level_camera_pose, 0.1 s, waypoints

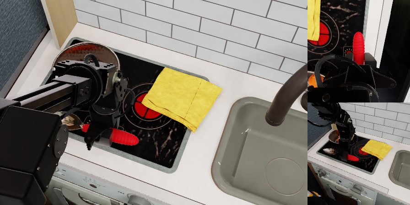R -73 562 290, -1 100 -1, -29 -1 -96, 19. Camera 610, 0 85 52, 100 0 0
R482641323499600499471499404019

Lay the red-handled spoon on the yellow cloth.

R482640323501600501472501404000
